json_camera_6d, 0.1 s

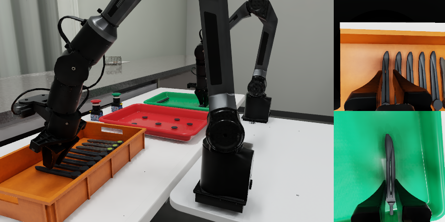R 157 -34 1129, 7 92 39, 83 16 -53, 12. L -249 106 582, -39 84 38, 33 -26 91, 20. Camera 293, 0 -96 -27
{"right": {"position": [0.157, -0.034, 1.129], "rotation": [0.553, -0.366, 0.748, 0.830, 0.162, -0.534], "gripper": 0.012}, "left": {"position": [-0.249, 0.106, 0.582], "rotation": [-0.858, -0.481, 0.178, 0.332, -0.257, 0.908], "gripper": 0.020}}

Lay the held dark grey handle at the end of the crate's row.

{"right": {"position": [0.144, -0.083, 1.110], "rotation": [0.535, -0.280, 0.797, 0.845, 0.200, -0.496], "gripper": 0.000}, "left": {"position": [-0.243, 0.054, 0.582], "rotation": [-0.890, -0.441, 0.116, 0.284, -0.336, 0.898], "gripper": 0.020}}
